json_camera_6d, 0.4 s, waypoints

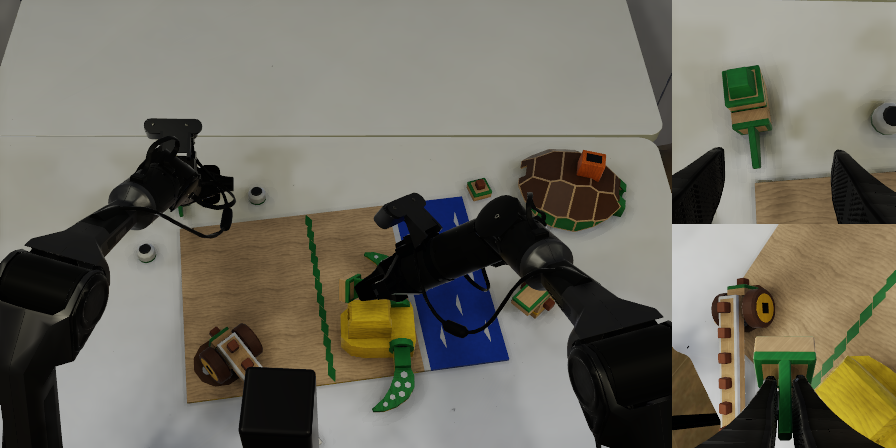R 41 82 1069, -72 34 60, 55 -24 80, 5. L -221 -57 1237, -6 0 100, 100 -1 6, 54. Camera 1082, 0 -58 -82
{"right": {"position": [0.041, 0.082, 1.069], "rotation": [-0.419, -0.908, 0.013, 0.553, -0.244, 0.797], "gripper": 0.005}, "left": {"position": [-0.221, -0.057, 1.237], "rotation": [-0.007, -1.000, -0.001, 0.998, -0.007, 0.057], "gripper": 0.054}}

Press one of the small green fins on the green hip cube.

{"right": {"position": [0.041, 0.082, 1.069], "rotation": [-0.419, -0.908, 0.015, 0.553, -0.242, 0.797], "gripper": 0.000}, "left": {"position": [-0.245, -0.049, 1.269], "rotation": [-0.197, -0.977, 0.080, 0.974, -0.186, 0.129], "gripper": 0.055}}
